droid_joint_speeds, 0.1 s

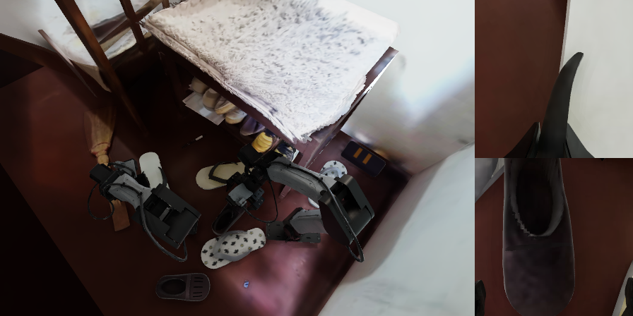R joints 44 75 42 -50 -31 -97, 94 -18 81, -29 43 -85, 63 76 17, 98. L joints 62 56 26 -43 19 33, 134 365 53, 42 9 -90, 42 -90 11, 15. Camera -154 -14 871, 47 1 -88, 6 -100 2

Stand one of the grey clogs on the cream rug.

[0.02, -0.02, 0.00, 0.01, 0.01, 0.02, 0.00, 0.00, 0.00, 0.00, 0.00, 0.00, 0.00, 1.00]
